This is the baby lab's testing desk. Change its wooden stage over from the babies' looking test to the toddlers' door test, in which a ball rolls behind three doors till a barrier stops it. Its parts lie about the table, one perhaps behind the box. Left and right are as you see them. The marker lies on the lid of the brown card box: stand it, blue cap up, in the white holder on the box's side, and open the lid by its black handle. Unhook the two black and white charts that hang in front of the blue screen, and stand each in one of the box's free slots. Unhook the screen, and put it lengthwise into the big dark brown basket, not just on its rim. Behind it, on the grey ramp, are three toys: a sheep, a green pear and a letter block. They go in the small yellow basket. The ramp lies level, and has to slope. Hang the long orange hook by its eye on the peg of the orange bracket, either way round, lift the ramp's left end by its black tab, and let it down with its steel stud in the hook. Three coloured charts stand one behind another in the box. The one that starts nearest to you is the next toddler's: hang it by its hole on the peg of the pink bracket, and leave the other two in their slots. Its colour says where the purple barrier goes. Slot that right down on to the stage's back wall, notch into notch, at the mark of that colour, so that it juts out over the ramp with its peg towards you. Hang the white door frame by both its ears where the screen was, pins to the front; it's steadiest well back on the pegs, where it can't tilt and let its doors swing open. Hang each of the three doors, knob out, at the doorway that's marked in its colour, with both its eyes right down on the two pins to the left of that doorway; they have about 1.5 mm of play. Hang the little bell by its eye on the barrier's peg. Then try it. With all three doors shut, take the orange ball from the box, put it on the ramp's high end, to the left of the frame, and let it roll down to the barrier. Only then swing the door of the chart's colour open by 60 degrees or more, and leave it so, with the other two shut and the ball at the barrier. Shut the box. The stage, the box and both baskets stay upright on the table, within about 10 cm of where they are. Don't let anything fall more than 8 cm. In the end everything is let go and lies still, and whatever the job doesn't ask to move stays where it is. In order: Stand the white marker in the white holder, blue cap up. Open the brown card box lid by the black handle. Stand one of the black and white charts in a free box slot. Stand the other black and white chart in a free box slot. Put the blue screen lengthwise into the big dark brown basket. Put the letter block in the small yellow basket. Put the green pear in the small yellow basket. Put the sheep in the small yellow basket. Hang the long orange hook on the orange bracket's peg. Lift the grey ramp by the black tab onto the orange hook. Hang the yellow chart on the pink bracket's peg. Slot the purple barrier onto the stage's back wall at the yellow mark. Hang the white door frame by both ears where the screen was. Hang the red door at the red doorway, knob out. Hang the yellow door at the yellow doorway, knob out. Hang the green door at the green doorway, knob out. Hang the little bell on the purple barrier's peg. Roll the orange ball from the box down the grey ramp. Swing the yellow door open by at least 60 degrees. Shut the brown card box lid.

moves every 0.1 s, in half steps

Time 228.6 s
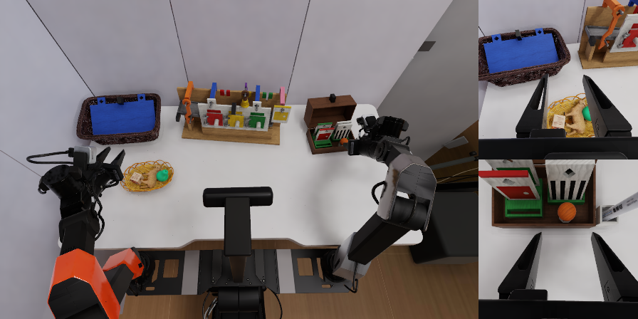C561 R600693372494576564599500510056 L410656344516525595599500483039

R506534519
R500528515
R497518508
R497508503
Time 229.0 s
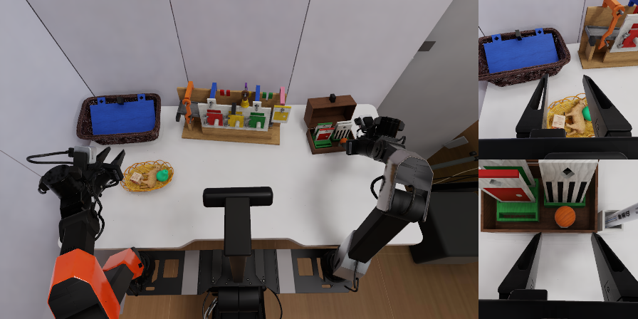C561 R601697374493576564599500511056 L410656344516525595599500483039

hold
hold
hold
R499506507498500501490
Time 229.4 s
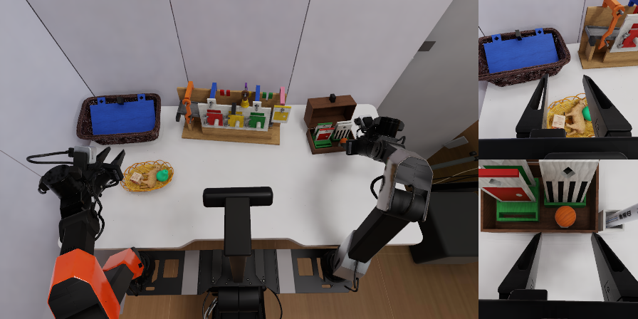C561 R601697374493577564599500511054 L410656344516525595599500483039

R499512513498500501490
R498526525498500501494
R499536533
R496538532
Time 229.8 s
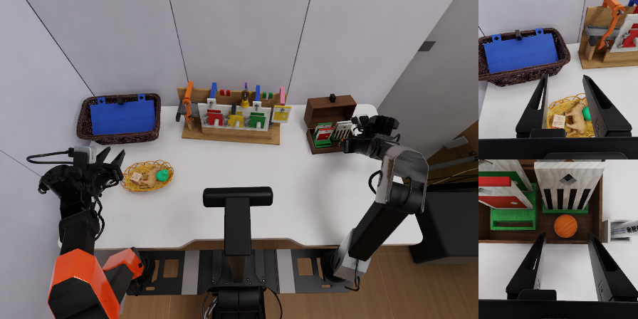C561 R600702379493577563599500511047 L410656344516525595599500483039

R498536525
R498528520
R498520516
R499510509
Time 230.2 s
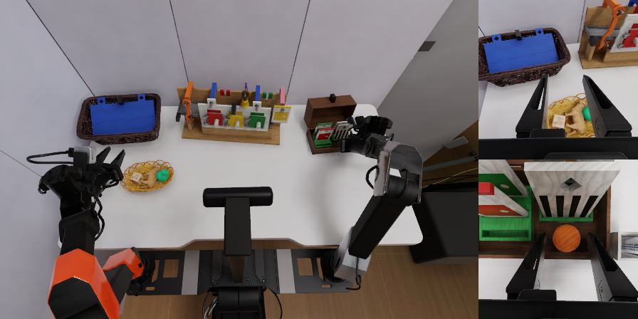C561 R600707382493578563599501511047 L410656344516525595599500483039

R500504504
R500498504500500500460
R499498503500500500460
R501498502500500500469
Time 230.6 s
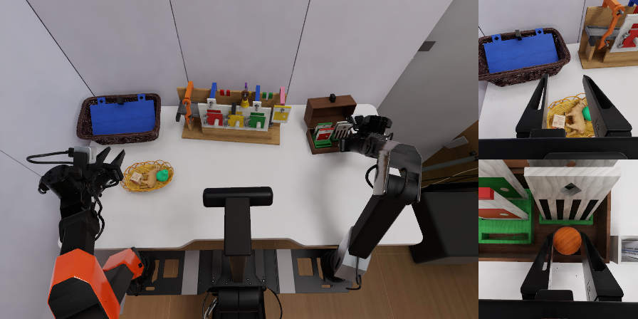C561 R600706383492577563599500511029 L410656344516525595599500483039

R500500500500500500472
R500500500500500500472
R500500500500500500472
R500490500
R502478499
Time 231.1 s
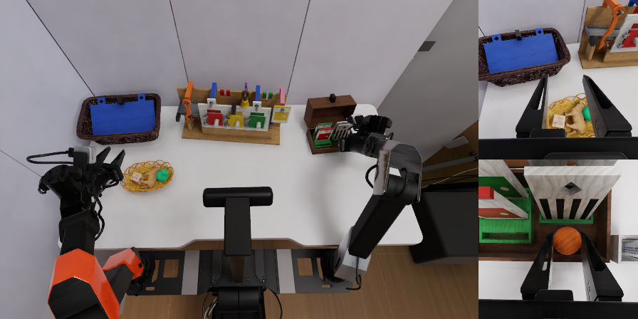C561 R600706383492578562599501511029 L410656344516525595599500483039

R502462499
R503448501
R502454504
R502466504
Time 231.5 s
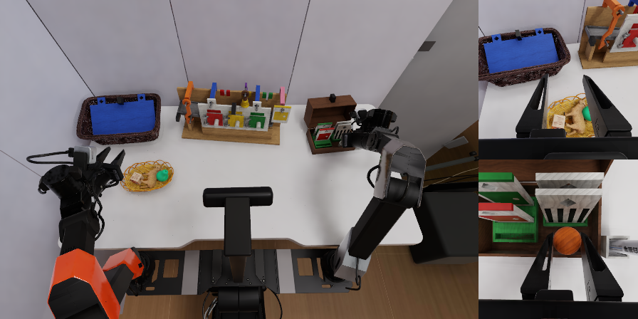C561 R600699383492578563599501511029 L410656344516525595599500483039

R500482500
R500492500
R500496500
hold
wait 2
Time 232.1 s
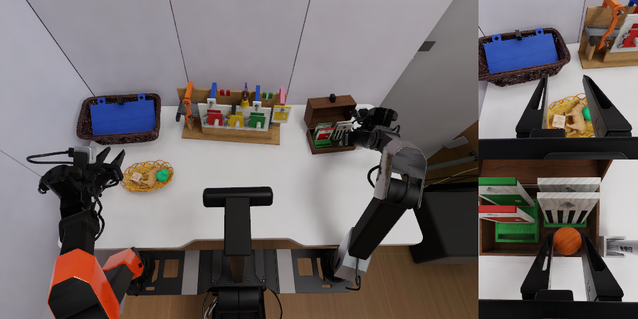C561 R600698383492578563599501511029 L410656344516525595599500483039

R491494493503498501490 L509502505496502500517
R482492488 L515504511492506497517
R459482474506494498490 L536502519484514494509
R438474466509488496490 L552504526479520492500
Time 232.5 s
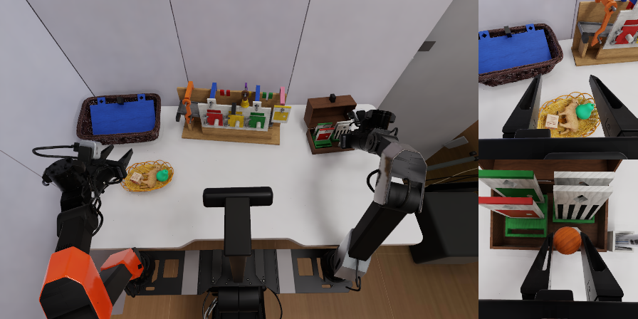C561 R597697381492577563599500513029 L413656345521530593598497479055

R411462455514480498490 L579502534471528488500
R396456450519476499490 L598506537462532488500
R382452448525466498490 L615510536455536486500
R377452450528460499490 L622514533451534488500
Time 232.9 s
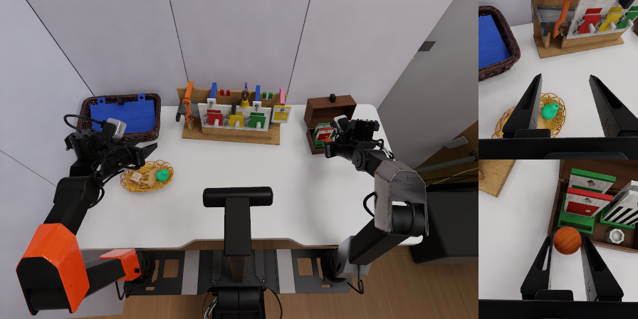C561 R574690371479568570595496532029 L435656351545550574589479459055

R375452455530454498490 L627518529450530491500
R374454460530450500490 L629522523451528492500
R374456464531450502490 L630528514453526496500
R375460466530448500490 L629530508454524498500
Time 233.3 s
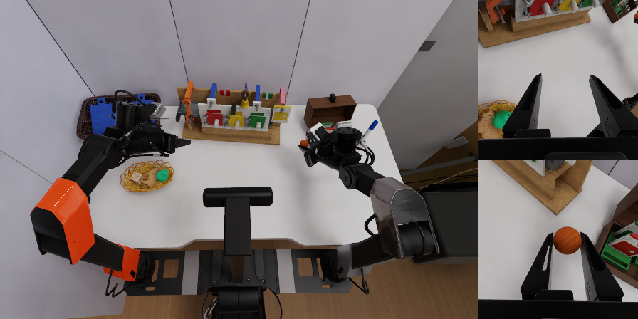C561 R552682365458555572581488557029 L457658353559564549580462453055

R373466467527446502490 L621530503458522498500
R372472470525448502490 L614530502465520500500
R373476471525450502490 L593530504473516498500
R370482470523450503490 L577526507480512498500
